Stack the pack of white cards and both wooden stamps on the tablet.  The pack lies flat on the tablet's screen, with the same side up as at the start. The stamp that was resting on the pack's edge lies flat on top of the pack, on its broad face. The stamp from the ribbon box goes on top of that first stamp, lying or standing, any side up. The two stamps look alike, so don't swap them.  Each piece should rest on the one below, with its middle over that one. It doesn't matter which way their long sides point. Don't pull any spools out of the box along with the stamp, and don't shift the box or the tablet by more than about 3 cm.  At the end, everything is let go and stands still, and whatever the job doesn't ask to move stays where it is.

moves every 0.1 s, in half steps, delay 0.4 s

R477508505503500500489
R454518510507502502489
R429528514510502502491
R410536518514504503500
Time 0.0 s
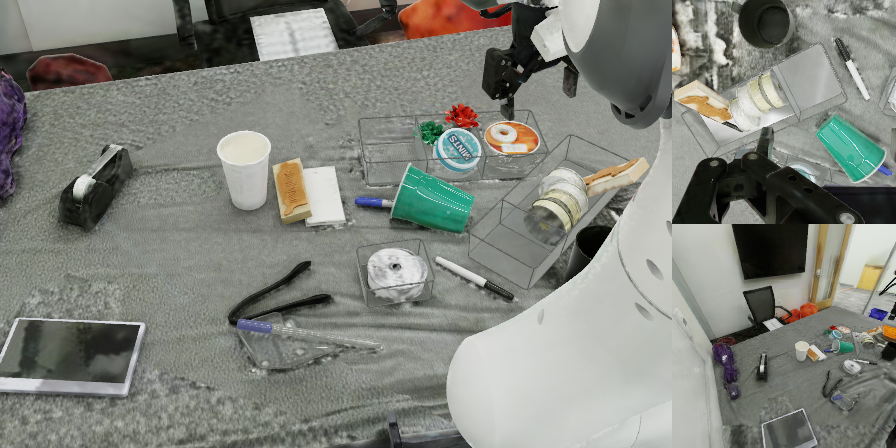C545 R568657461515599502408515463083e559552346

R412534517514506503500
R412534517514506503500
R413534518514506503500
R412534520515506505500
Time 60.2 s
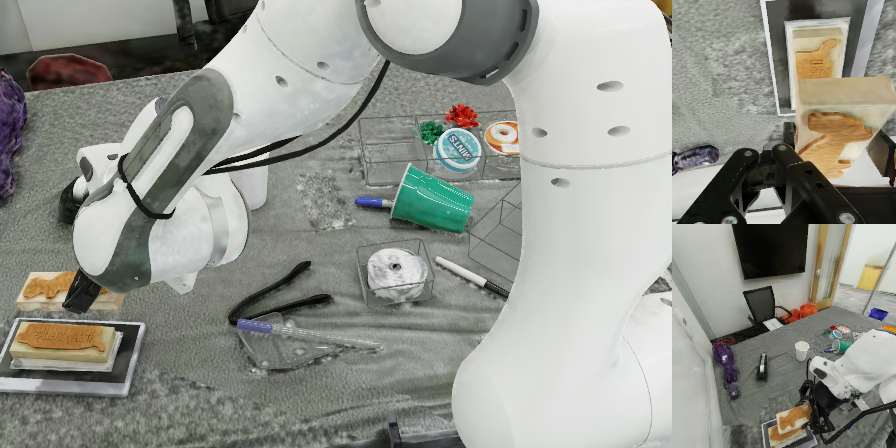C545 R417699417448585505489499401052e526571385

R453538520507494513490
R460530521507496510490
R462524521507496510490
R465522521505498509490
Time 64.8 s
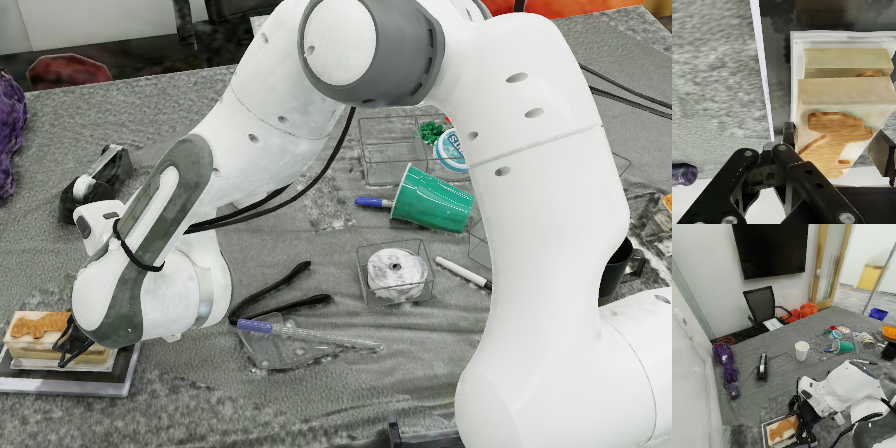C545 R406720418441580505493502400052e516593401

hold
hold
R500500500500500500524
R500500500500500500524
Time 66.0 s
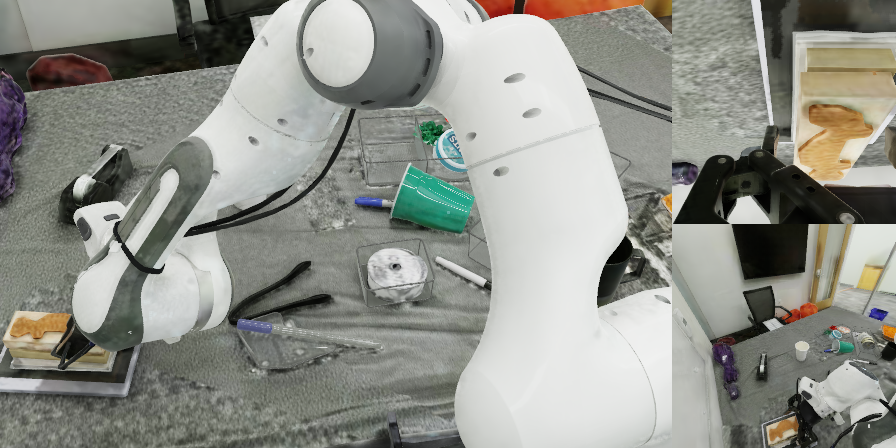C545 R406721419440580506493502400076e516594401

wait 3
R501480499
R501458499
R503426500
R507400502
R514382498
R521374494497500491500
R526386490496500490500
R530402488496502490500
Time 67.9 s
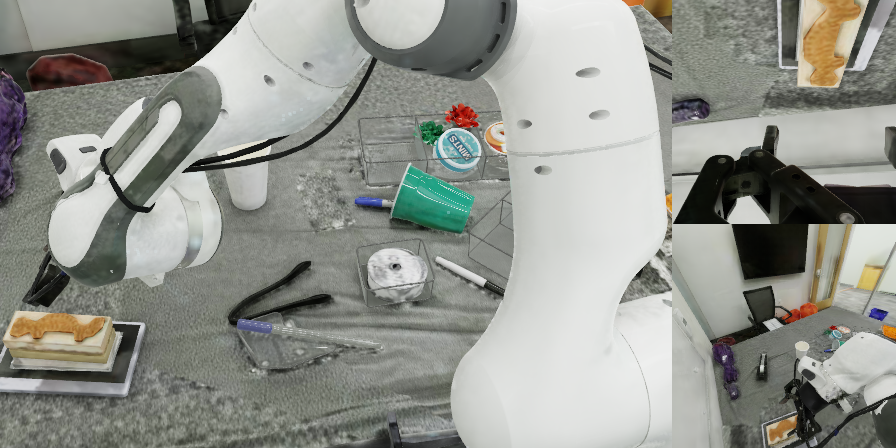C545 R404694420438578506495504400076e525577391

R513492493496504496500
R513492493496504496500
R513492493496504496500
R513492493496504496500
R513492493496504496500
R513494493496504496500
R512494495497504494500
R509494497
R506498497
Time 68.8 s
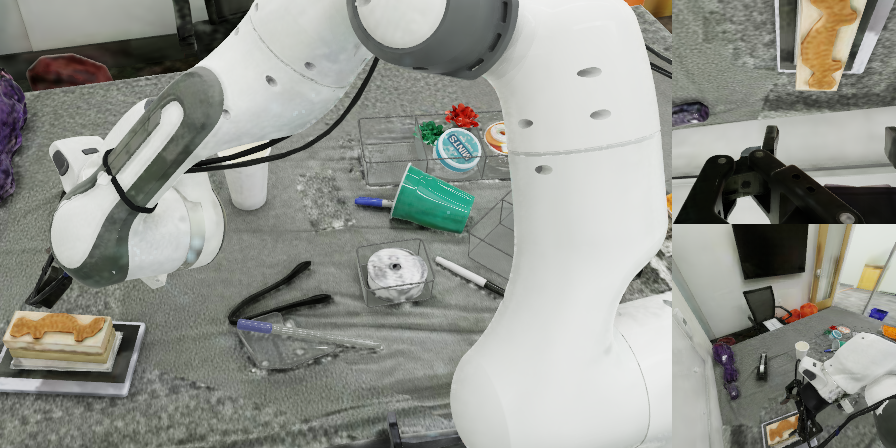C545 R404694419438579506495503400076e525577391

hold
hold
hold
hold
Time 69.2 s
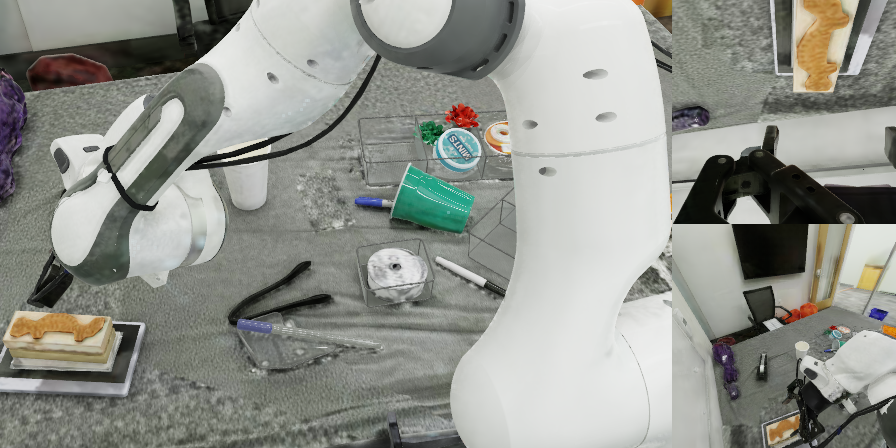C545 R406693419440580505494502400076e526575390

hold
hold
hold
hold
hold
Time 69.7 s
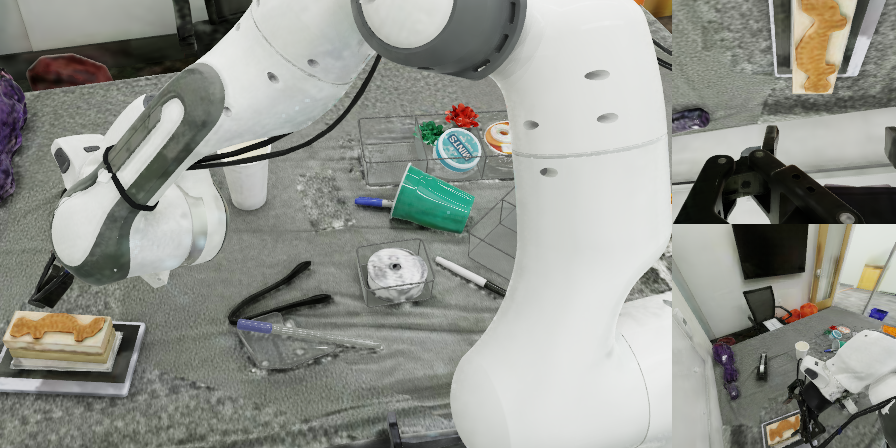C545 R406693418440580505493502400076e526575389

hold
hold
hold
hold
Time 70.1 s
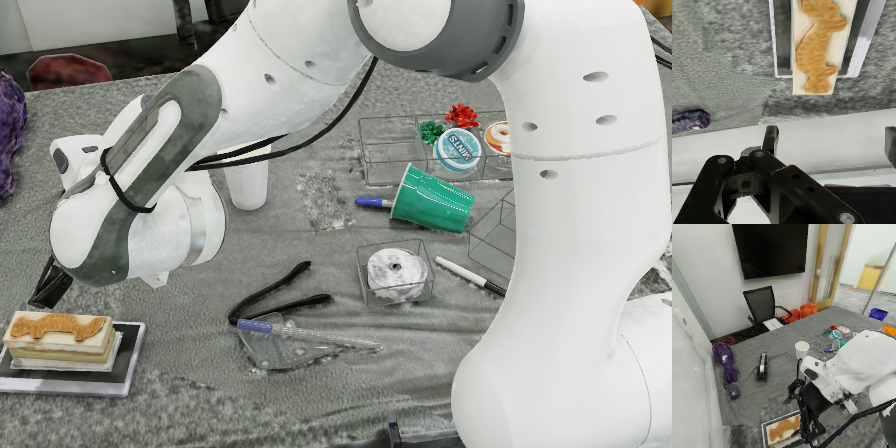C545 R406693418441580506493502400076e525574388

hold
hold
hold
hold
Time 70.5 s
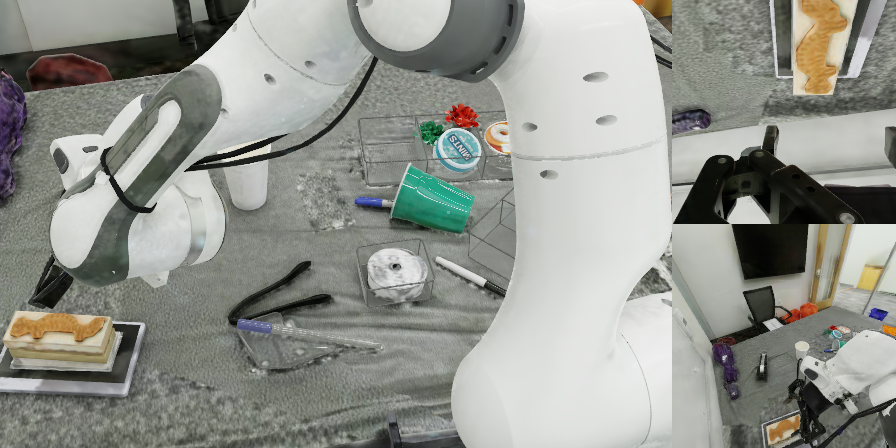C545 R406693418441580506493502400076e525574388

hold
hold
hold
hold
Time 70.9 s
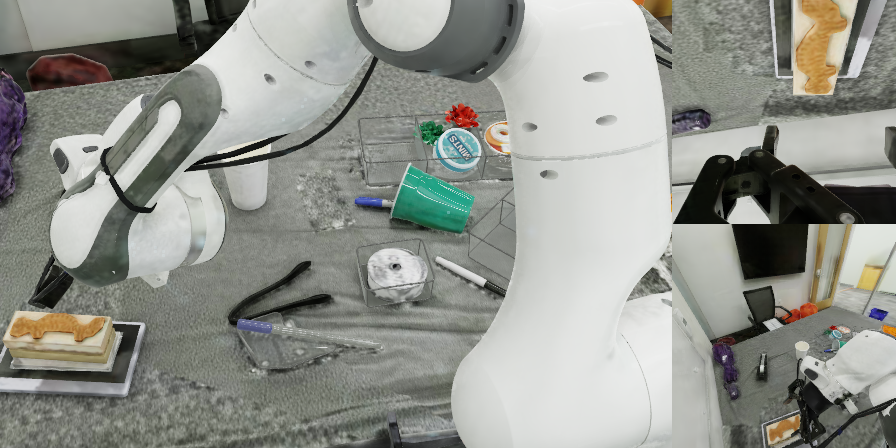C545 R406693418441580506493502400076e525574388

hold
hold
hold
hold
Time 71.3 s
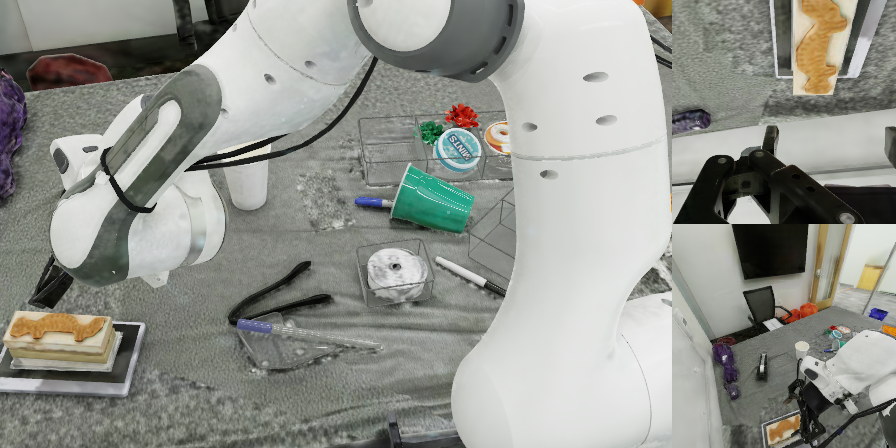C545 R406693418441580506493502400076e525574388

done
